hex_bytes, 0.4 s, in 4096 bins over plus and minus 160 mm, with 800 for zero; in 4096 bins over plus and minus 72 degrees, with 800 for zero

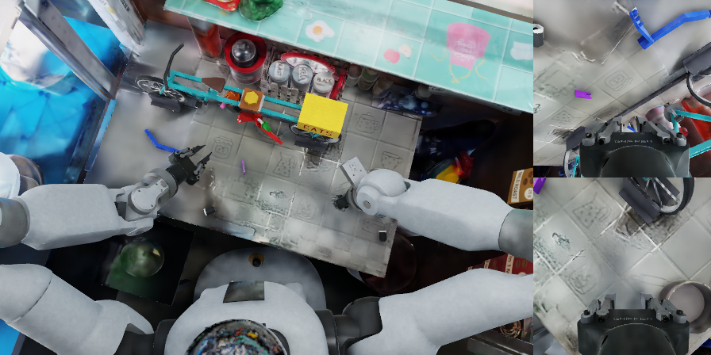R 207 1117 145, -9 99 11, 85 2 52, 39. L -158 1052 259, 41 70 59, -62 -27 74, 23. Camera 1182, 0 98 18, 100 0 0

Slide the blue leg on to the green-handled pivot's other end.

5BD90980F81776C8F798E8057FC7FC7FE80A532C39
